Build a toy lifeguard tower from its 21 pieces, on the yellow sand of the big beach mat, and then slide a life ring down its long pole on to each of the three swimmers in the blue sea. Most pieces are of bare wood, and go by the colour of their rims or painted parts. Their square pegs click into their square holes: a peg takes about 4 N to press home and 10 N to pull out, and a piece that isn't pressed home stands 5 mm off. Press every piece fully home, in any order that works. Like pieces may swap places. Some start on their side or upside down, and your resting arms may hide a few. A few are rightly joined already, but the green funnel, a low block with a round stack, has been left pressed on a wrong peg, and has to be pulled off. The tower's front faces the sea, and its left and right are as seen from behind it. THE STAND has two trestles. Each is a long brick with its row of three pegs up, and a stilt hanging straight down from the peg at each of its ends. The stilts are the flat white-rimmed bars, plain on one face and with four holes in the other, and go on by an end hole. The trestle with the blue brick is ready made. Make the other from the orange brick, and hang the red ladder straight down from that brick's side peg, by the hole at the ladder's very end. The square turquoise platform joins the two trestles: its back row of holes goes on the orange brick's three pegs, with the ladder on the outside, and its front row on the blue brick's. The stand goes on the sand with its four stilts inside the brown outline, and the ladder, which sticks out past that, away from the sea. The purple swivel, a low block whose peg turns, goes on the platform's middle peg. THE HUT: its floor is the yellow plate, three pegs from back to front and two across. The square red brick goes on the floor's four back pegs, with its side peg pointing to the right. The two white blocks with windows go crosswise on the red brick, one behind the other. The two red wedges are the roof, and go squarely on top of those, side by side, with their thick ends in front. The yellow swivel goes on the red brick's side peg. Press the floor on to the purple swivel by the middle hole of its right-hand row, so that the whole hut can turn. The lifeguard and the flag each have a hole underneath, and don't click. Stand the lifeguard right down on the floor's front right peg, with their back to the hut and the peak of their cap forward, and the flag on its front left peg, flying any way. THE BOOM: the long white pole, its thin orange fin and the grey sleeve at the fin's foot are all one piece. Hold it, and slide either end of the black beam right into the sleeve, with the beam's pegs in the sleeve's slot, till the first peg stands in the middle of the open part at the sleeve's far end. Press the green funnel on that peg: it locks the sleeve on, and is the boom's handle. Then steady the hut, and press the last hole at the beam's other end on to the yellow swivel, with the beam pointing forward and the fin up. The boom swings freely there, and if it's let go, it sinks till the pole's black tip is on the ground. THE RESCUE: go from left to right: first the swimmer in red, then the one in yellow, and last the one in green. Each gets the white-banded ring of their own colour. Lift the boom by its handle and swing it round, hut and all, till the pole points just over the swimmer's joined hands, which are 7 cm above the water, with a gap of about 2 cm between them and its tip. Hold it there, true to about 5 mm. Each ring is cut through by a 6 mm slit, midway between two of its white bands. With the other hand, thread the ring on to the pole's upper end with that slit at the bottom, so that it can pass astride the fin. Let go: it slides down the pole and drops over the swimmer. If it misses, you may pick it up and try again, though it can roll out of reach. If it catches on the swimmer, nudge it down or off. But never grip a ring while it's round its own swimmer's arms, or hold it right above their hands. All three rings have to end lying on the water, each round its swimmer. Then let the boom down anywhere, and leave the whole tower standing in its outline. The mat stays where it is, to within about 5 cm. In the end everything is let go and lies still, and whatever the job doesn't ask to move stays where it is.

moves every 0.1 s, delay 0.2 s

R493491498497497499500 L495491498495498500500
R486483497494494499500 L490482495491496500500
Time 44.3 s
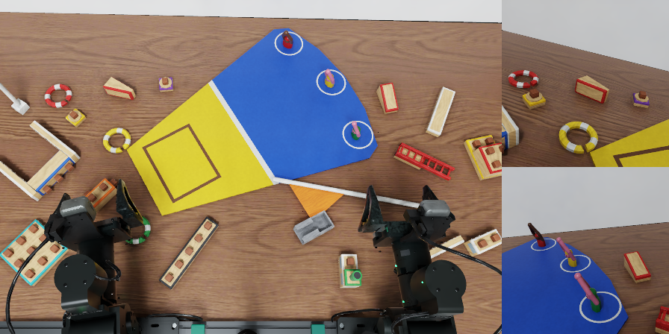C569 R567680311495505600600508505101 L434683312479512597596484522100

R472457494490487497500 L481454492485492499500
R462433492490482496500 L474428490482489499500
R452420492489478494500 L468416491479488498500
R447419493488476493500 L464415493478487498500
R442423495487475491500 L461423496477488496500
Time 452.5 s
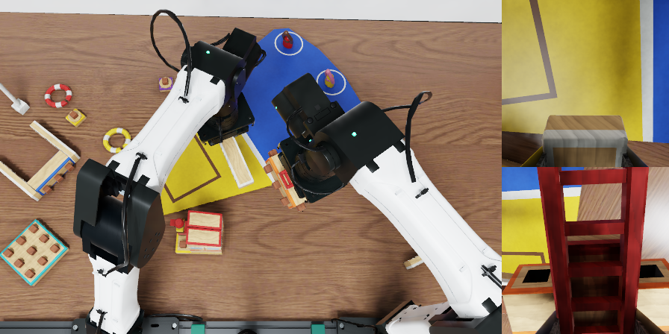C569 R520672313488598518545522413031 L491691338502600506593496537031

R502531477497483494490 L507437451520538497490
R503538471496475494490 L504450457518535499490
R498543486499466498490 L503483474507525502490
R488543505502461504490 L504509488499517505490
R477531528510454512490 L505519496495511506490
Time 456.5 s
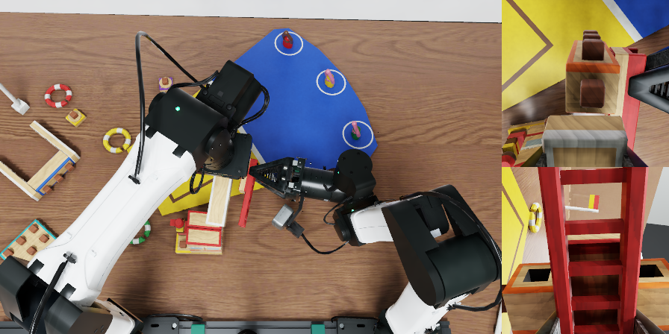C569 R502692323402510518488401489031 L493673318512597520598492482031

R496500492502495500490
R496500492502495500490
R496499492502495501490
R496499493502495501490
R496499493501495501490
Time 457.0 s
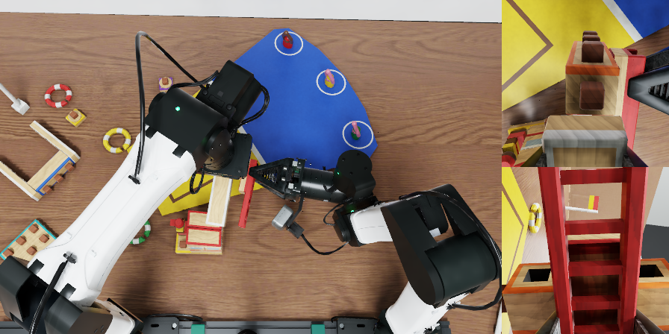C569 R502692323402510518488401488031 L493673318512597520598492482031

R496500492501495500490
R496499492501495500490
R496499493501495500490
R496498493502495501490
R496497493502495501490
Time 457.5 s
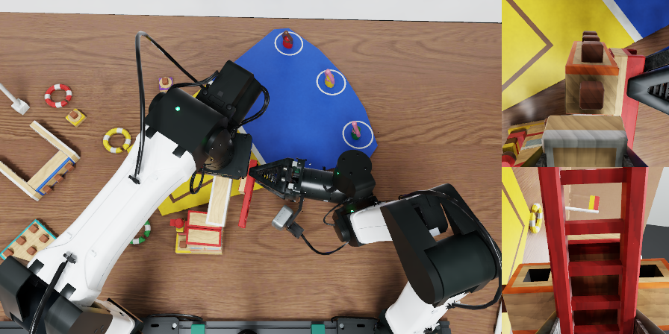C569 R502692323402510518488401489031 L493673318512597520598492482031

R496497493502495501490
R496497493502495501490
R496497493502495501490
R496497493502495501490
R496497493502495501490
R496497493502495501490
R497497494502496501490
R498498496502497500490
hold
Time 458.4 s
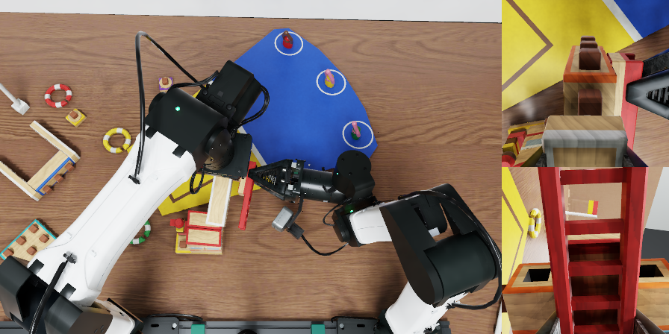C569 R502692322402509515489401488031 L493673318512597520598492482031

hold
hold
hold
hold
R499498501
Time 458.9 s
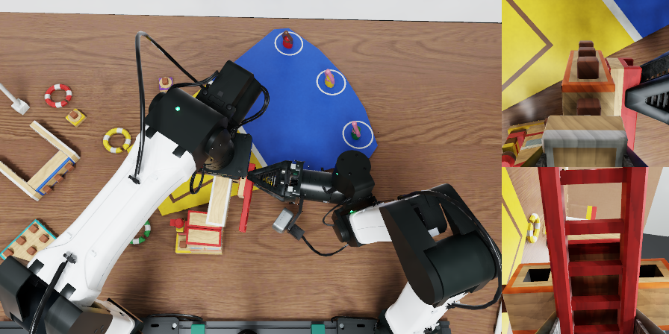C569 R501692321401509514489401487031 L493673318512597520598492482031

R499498501
R499498501 L501503501499500500490
R500498501 L502505502498500500490
R500498501 L503508503497500501490
R500498502 L504510504496500501490
R500498502 L503510504496500501490
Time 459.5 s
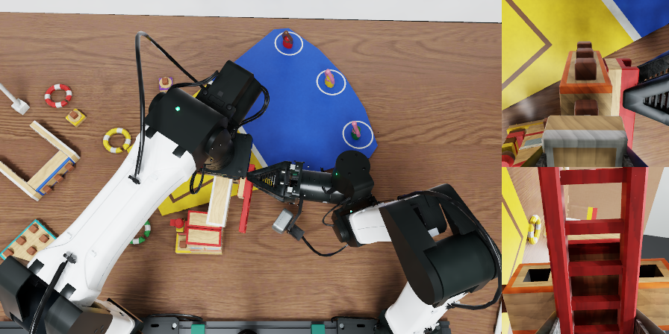C569 R501692321401510513489402487031 L493673318512597520598491482031

R500498502 L503509505497500501490
R500498502 L502507505
R500498502 L502506505
R500498502 L502506505
R500498502 L502506505
R500498502 L502506505
R500498502 L502506505
R500498501 L502504504
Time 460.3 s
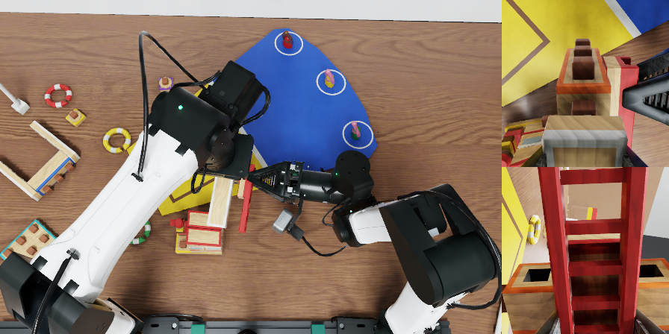C569 R501692321401509513489402486031 L493674318512598518598491482031

L501501504
L501498503
L501497503
L501498502
L501498502
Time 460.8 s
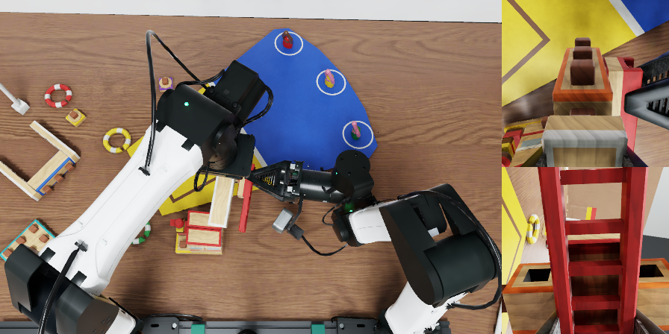C569 R501692321401509513489402486031 L494676319511598516598492482031

L500499502
L500499502
L500499502
L500499502
L500499502
L500499502
L501499502
L501499501
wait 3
L500502502499499501490
L499506502
L499508501498499502490
L499509498497499502490
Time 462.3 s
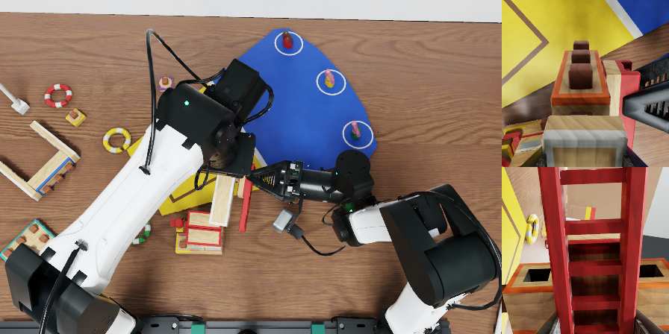C569 R501692321401509513489402486031 L494676319511598516598492482031

L500508499497499501490
L500506500
L499504500499499501490
L499503501
L497503500
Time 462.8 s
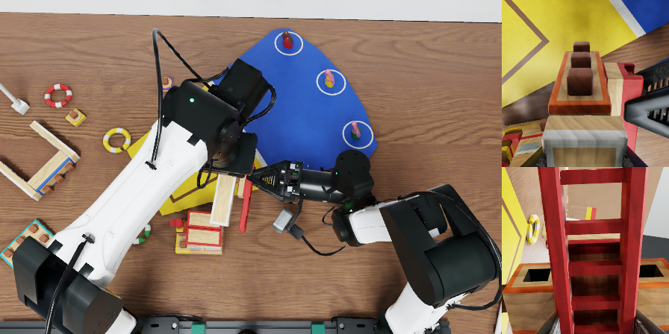C569 R501692321401509513489402486031 L494677320510598514598493482031

L496503500500499502490
L498503498499499501490
L499503497
L499503498
L498503499
L498503500
L498503499
L499503499
L499503499
L499503499
L498503500
L498503500
L498503500
L499503499
L499503499
L499503499
L499503499
L499503499
L498503499
L498503500
L499503499
L499503499
L499503499
L499503499
L499503499
L499503499
L499503499
L499503499
L499503499
L500503499
L499503498
L499504498498500501490
L499504499
L499503501499500501490
L498503501
L497503501500500502490
L497504499499500502490
L496504498498500502490
L498504498
L500503498498501501490
L500503499
L499503500499500501490
L499503500
L499503500
L499503499
L499504499
L499503499
L499503499
L499504499
L499504499
L497499498500500501490
L496495496
L496495497501500500490
L498495499
L499499500501500500490
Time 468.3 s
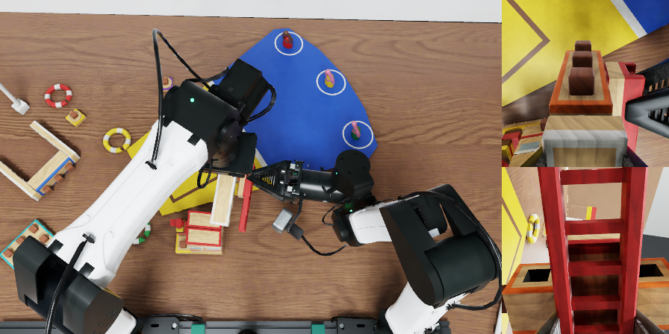C569 R501692321401509513489402486031 L494678319509599514598493484031

R500502500 L499502501500500501490
R500502500 L501503501499500500490
R500502500 L502503501
L500500501
L499499503502500500490
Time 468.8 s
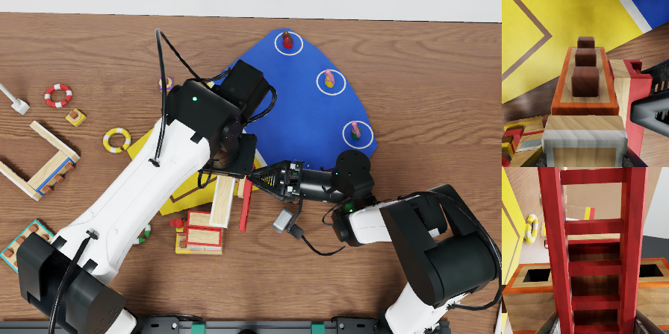C569 R501691321401509513489402486031 L494679319508599512598494484031

L497499502501499501490
L496500501
L498500499
L499500498499500500490
L501499499500500499490
L502499500
L500499500
L499499501501500501490
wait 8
R499497500501500501506 L499501501502500499506
R499493499503499502500 L499503502
R498489499505498503500 L499510500500501500500
R496485496507496503500 L499516496497501501500
R496480495509494504500 L498522495494501502500
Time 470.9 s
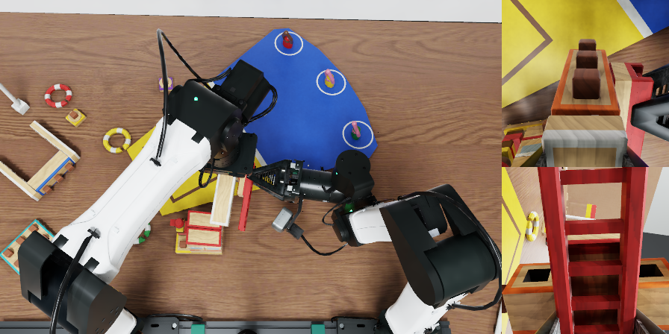C569 R501692321401509515489402487031 L494679320508599514599494484031

R494474493512493505500 L497528493491500504500
R495475493511493505500 L497525493492500504500
R495476493511493505500 L497525494492500503500
R495476493511493505500 L497525494492500504500
R495476493511493504500 L497525493492500504500
R496483495508495503500 L498519494494500502500
R498489496505496502500 L499512495496500501500
R497489496505496502500 L498512495496500501500
R497488496506496502500 L498513496496500501500
R497488496506496502500 L498513495496500501500
R497488496506496502500 L498513495496500501500
R497488496506496502500 L498512495496500501500
R497488496506496503500 L498512495496500501500
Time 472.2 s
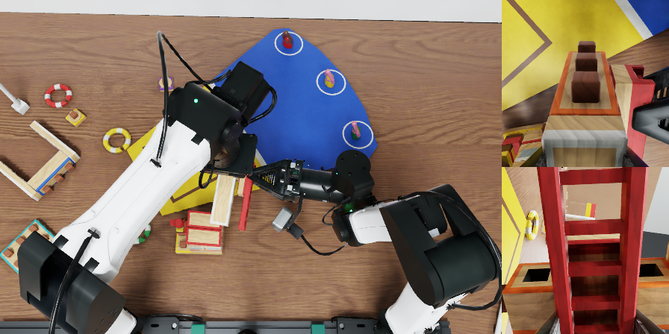C569 R501691321402509515489402487031 L494680320508599514598494483031

R497488496506496503500 L498512496496500501500
R497488496505496502500 L499512496496500501500
R498489496505496502500 L499513496496500501500
R498489496505496502500 L498513496496500501500
R498492497503497502490 L498509497497500501490
R499496498502498501490 L498506498498500501490
R499498499501499500516 L499503499499500500490
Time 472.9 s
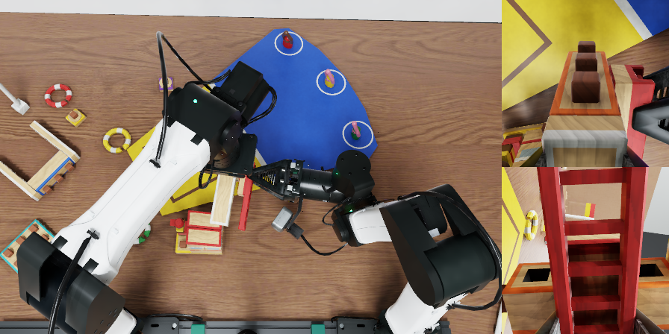C569 R501691321402509515489402486031 L494680320508599514598494483031

R500500500500500500516 L500500500
R500501500500500500511
R500505501
R505499500501500500500
R509493499503500501500
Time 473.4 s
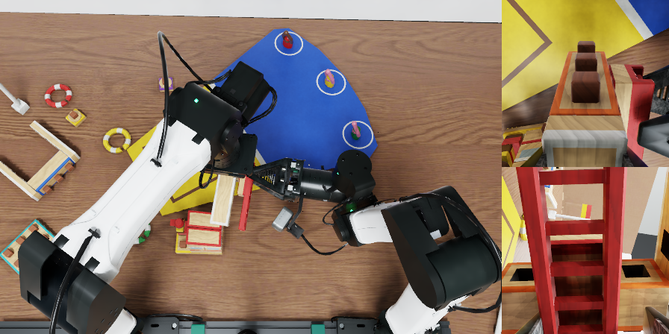C569 R501690321401508514490402485045 L494680320508599514598494483031

R519493497502500500500
R530495497
R535496507494505500500 L498503499
R535497518487509500500 L495505500
R536503531472517500500 L494504500501500503490
R535513541458523501500 L497500500
